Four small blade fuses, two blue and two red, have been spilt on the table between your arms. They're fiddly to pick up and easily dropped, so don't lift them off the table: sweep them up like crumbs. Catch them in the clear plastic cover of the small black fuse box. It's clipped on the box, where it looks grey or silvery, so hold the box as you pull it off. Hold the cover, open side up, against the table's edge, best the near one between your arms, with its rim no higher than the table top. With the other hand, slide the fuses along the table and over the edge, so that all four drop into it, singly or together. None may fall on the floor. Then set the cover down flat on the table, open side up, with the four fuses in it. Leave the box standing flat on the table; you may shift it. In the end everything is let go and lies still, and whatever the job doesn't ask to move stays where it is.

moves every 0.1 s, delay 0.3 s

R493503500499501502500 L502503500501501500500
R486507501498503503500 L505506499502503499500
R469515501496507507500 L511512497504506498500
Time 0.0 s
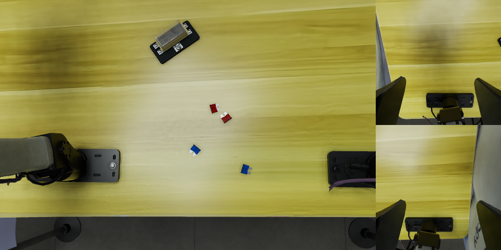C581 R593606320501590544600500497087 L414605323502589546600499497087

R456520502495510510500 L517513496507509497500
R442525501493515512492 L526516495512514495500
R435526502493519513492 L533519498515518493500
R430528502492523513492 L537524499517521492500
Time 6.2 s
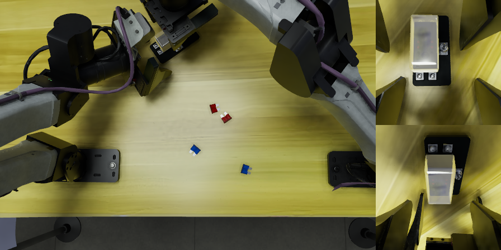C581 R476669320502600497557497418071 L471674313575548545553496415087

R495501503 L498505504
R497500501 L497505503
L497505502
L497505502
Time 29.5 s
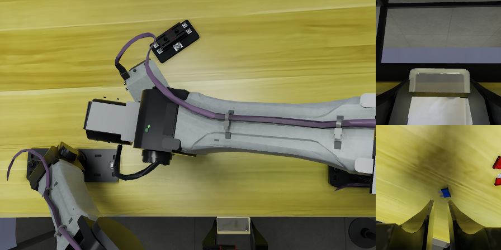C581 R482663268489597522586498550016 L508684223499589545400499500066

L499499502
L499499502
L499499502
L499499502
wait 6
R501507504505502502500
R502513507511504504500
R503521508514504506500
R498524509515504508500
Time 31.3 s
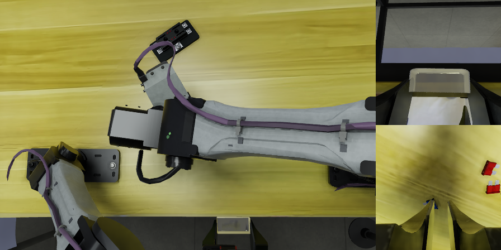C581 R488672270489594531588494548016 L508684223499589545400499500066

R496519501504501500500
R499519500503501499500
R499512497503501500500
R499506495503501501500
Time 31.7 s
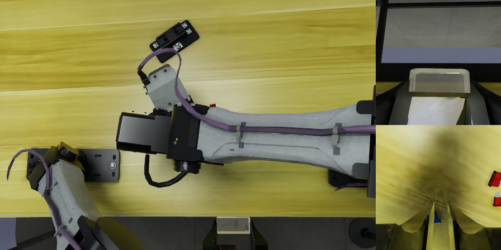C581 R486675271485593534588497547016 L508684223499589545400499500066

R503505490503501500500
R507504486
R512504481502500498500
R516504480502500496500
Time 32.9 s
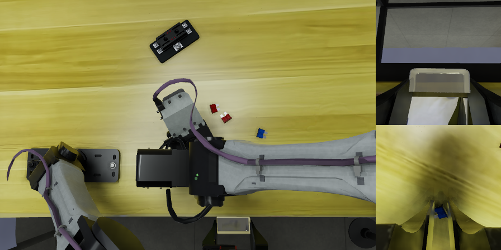C581 R493676259483592535588498548016 L508684223499589545400499500066

R519501481504502497500
R519502481504502497500
R519502477501502496500
R520503474498502496500
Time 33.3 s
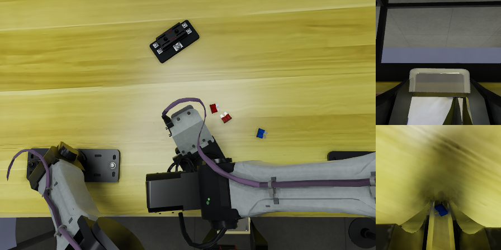C581 R496676252483592534588498548016 L508684223499589545400499500066

R515502476496502495500
R510501477495502495500
R506503484496501494500
R502504488498501495500
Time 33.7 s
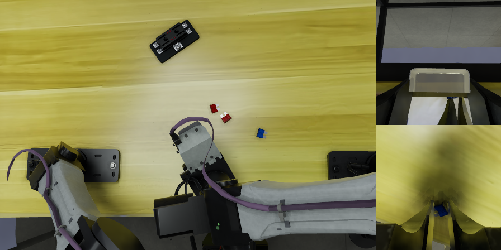C581 R499676244484593533588498548016 L508684223499589545400499500066

R499501491499499497500
R498500492499498499500
R499501493
R500502494
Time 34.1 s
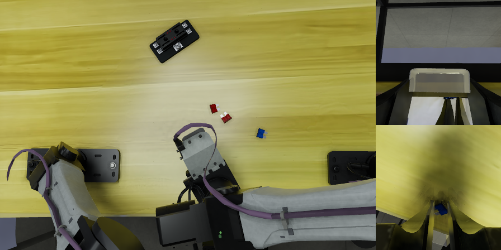C581 R500676242485594530588499547016 L508684223499589545400499500066

R499502494
R499502494
R499501495
R499501497
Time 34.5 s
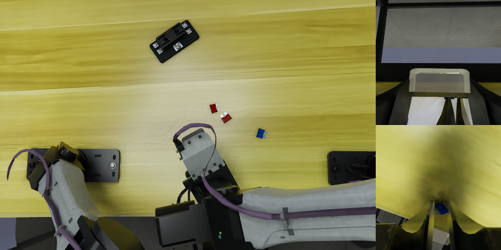C581 R500676241485594529588499548016 L508684223499589545400499500066

R500502499
R502503500
R503504501
R503504501
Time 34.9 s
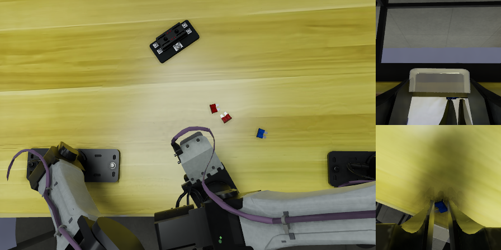C581 R499676240484594528587500549016 L508684223499589545400499500066

R503503501
R503503501
R503503501
R503503501
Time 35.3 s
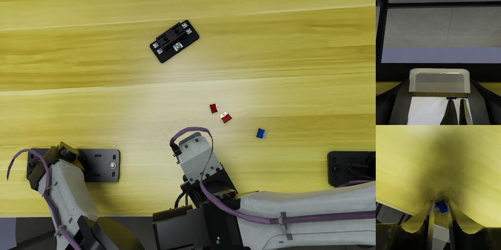C581 R499676240485595529587499549016 L508684223499589545400499500066

R503503501
R502502502498500497500
R501502504495501495500
R502502500491501494500
R503500497488501493500
R505498491488501495500
R507498486488501495500
R509498482489501495500
R510498481489502495500
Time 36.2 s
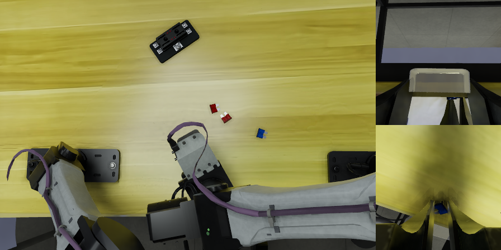C581 R500677239491597522588498548016 L508684223499589545400499500066

R509498481489502495500
R510498480489502495500
R509498480489501495500
R509497480490501495500
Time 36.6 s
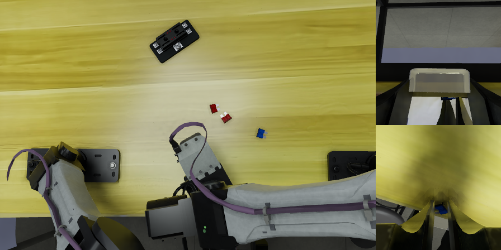C581 R502677235496599513588498548016 L508684223499589545400499500066

R505490485491501499500
R502483489493501502500
R501482495495500501500
R503482499497499499500
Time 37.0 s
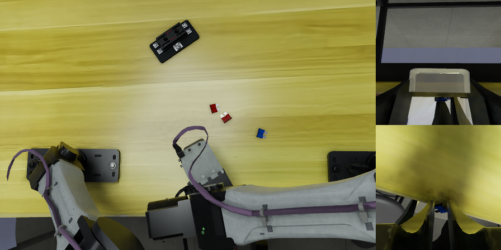C581 R504677231500600504588498548016 L508684223499589545400499500066

R502472516500505500500
R502464532502511502500
R505463557506522503500
R507462574509531505500
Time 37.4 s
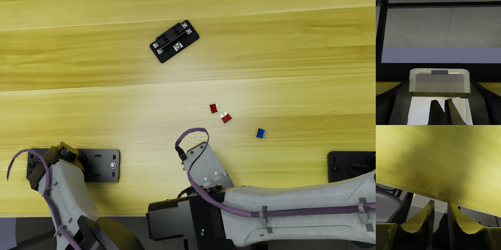C581 R506676230504600503588495548016 L508684223499589545400499500066

R509465584513536505500
R513470586514538504500
R515472586515539503500
R514471587516539503500
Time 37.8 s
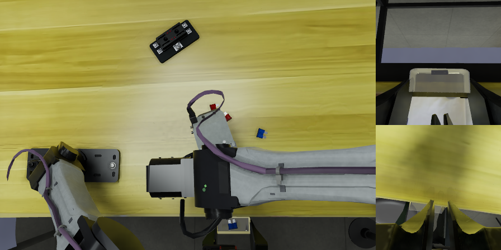C581 R507667252505600507598494518016 L508684223499589545400499500066

R513473574516534503500
R513475560515529504500
R518485531511519503500
R520491510508511503500
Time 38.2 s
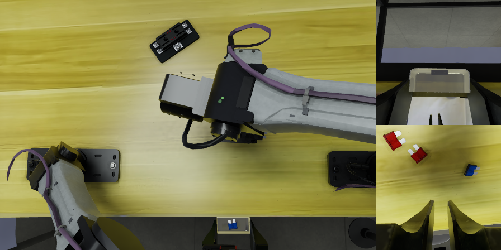C581 R510664275509598515598493483016 L508684223499589545400499500066

R520494499506506503500
R518497497505505503500
R509495502506504504500
R503493504506503505500
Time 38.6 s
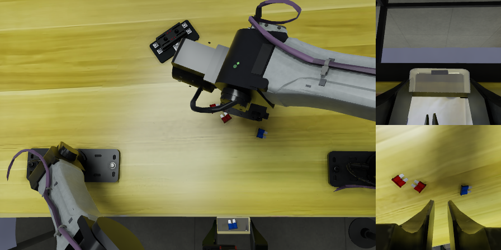C581 R516663280513597519595493470016 L508684223499589545400499500066

R498491506506502506500
R498491506506502506500
R498492506506502505500
R499492506506502505500
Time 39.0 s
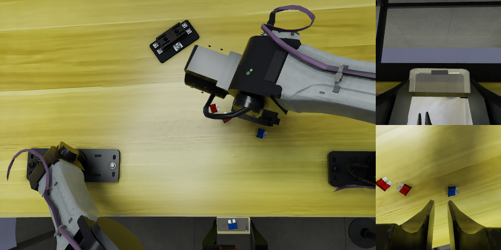C581 R519664278514597518594492468016 L508684223499589545400499500066

R498493505505502504500
R499496504503501503500
R499499502
hold
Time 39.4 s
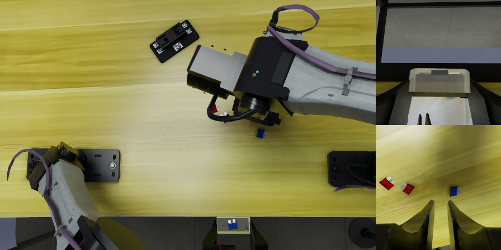C581 R519662279511597522594497467016 L508684223499589545400499500066

hold
hold
hold
R503506499504500498500
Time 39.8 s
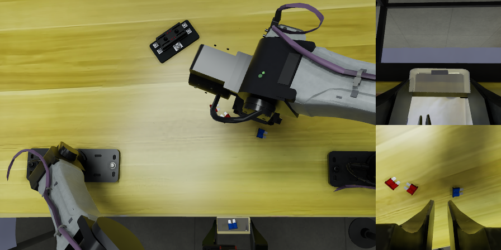C581 R518662280510597523594498466016 L508684223499589545400499500066

R506512498508499497500
R510521497510499496500
R510525498512500497500
R507522501510501499500
R503518503507501501500
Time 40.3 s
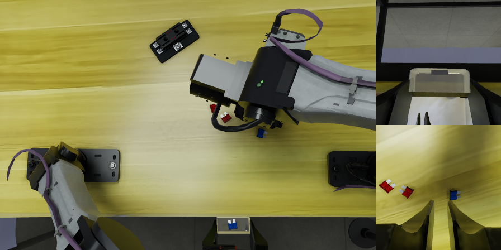C581 R522667278514595529595496468016 L508684223499589545400499500066

R500512504504501502500
R500510503503501502500
R500509502
R501509500
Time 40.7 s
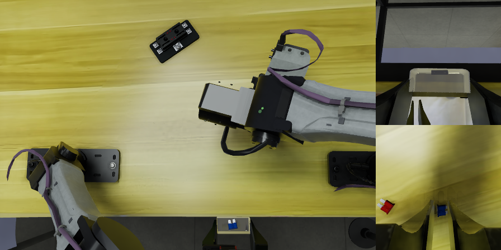C581 R524674277515593535595496468016 L508684223499589545400499500066

R504508496500500498500
R507508492498500495500
R502505488498500495500
R499504485498500495500
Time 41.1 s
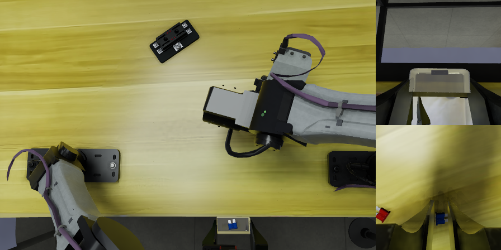C581 R525676277515592535594497467016 L508684223499589545400499500066

R498503482497501495500
R497502480497501495500
R496502477496502496500
R496502474495502496500
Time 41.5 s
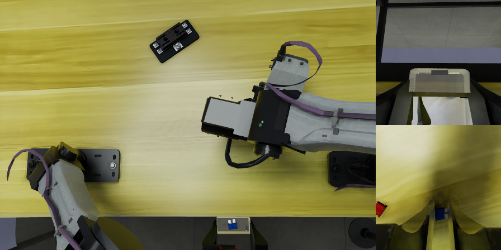C581 R524676274515592536595498468016 L508684223499589545400499500066

R497502474495503495500
R498502473495503495500
R498502473496503495500
R499502472496503495500
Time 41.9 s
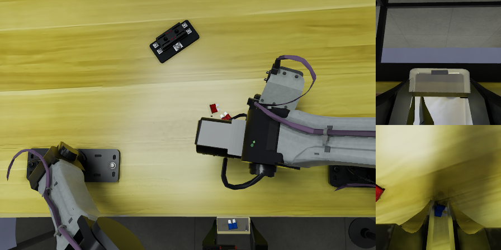C581 R521676268514592536595498469016 L508684223499589545400499500066

R498502472496502494500
R498502471497502494500
R497502470497499494500
R498502469497497494500
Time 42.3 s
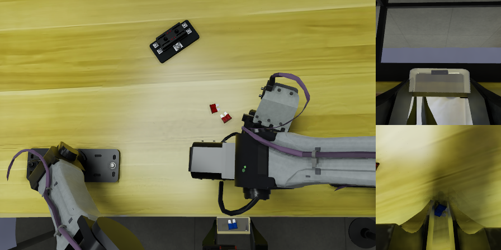C581 R519676261514592536595498469016 L508684223499589545400499500066

R497502470497494494500
R497502469497492493500
R495502469497491494500
R494503468497490494500
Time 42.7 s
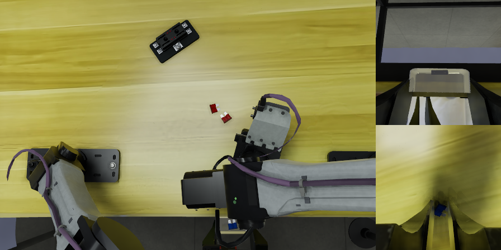C581 R516676252511592537597498474016 L508684223499589545400499500066

R496503472494493495500
R498503475492495494500
R501501485494498495500
R503499491496499495500
